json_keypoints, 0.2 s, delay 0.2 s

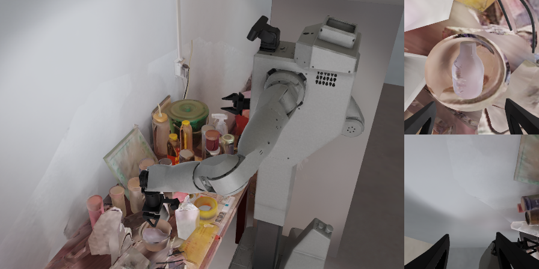R 317 -106 371, 82 56 13, 0 23 -97, 48. L 388 513 149, -4 -1 -100, -24 97 0, 71. Camera -231 1540 1373, 31 -77 -56, -93 -37 0
{"right": {"points": [219.1, -172.7, 354.8, 317.2, -113.2, 403.6, 317.3, -97.8, 337.6]}, "left": {"points": [392.6, 514.4, 268.6, 376.4, 557.7, 148.8, 398.7, 469.3, 148.5]}}

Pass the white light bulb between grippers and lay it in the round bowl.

{"done": true}
